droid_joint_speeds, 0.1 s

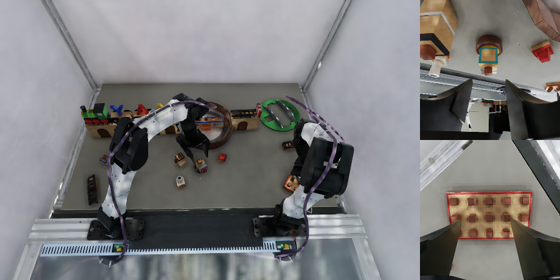R joints -17 92 57 -69 35 115, 194 -439 58, -36 -49 -79, -80 61 -1, 83. L joints -39 126 110 -80 15 -69, 262 -1 88, -24 -14 -96, 50 -86 0, 52. Camera -184 -23 902, 54 -2 -84, -2 -100 2

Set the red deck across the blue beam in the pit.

[0.00, 0.01, 0.00, -0.01, 0.00, 0.00, 0.00, 0.00, 0.00, 0.00, 0.00, 0.00, 0.00, 0.38]
